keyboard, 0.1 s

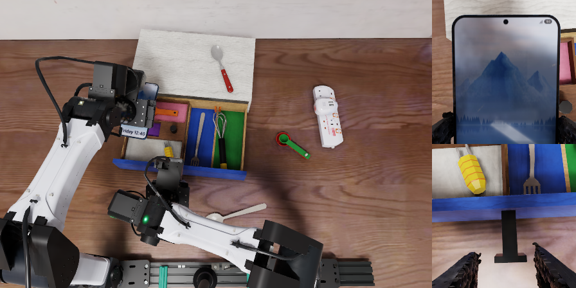R -106 764 151, 6 81 58, 100 0 -10, 40. L -201 698 336, 9 88 47, 98 0 -19, 75. Camera 866, 1 95 32, 100 -1 0

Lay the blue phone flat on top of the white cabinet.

R> a2 f6 w5 j1 L> x41
